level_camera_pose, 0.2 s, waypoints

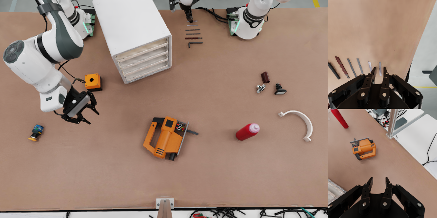R -298 753 236, 30 93 -23, -60 0 -80, 45. L 167 991 971, 35 94 1, -3 0 100, 27. Camera 1010, -1 94 34, 100 1 0
R426688309530593477440500420045 L542748493535594501497500600027

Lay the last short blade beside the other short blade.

R425688309530593477440500420045 L542747492534594501497500600027
